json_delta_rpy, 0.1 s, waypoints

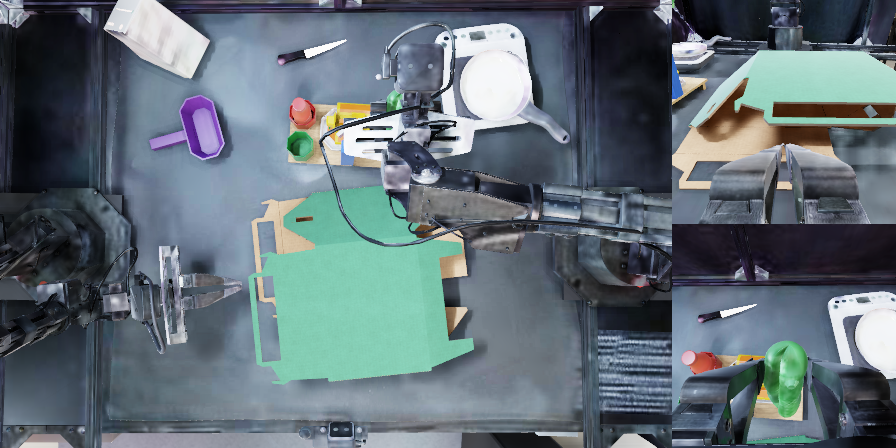R 190 -76 215, 65 1 -76, 0 -100 -1, 29. L -62 172 70, 10 -98 -19, -99 -10 1, 0. Camera 2 4 852, 4 1 -100, 0 -100 -1

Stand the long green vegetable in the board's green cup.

{"right": {"position": {"x": 3.7, "y": 55.4, "z": 11.2}, "rotation": {"roll": 0.9, "pitch": -11.6, "yaw": -0.3}, "grip": 0.26}, "left": {"position": {"x": 0.0, "y": 0.0, "z": 0.1}, "rotation": {"roll": 0.1, "pitch": 0.0, "yaw": -0.2}}}
